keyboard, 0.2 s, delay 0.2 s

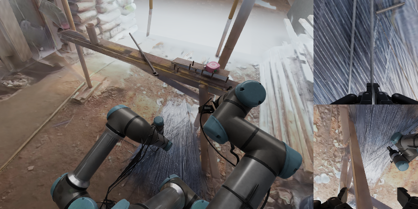R 267 554 461, 1 87 50, -100 1 0, 87. L 45 1230 695, 5 100 5, -68 0 74, 6. Camera 1284, 1 74 67, 100 -2 0

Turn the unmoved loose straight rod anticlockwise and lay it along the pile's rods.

L> d33 f1 w8 q6 l1 x6
